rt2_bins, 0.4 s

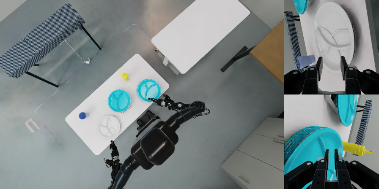R 258 -235 152, 75 37 -55, 49 25 83, 14. L 188 370 123, 78 -24 -58, -55 17 -82, 35. Camera 261 -131 1461, 7 -6 -100, -68 -74 0

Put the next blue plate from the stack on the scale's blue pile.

0 90 64 122 128 129 107 216 128 128 128 128 128 128 151
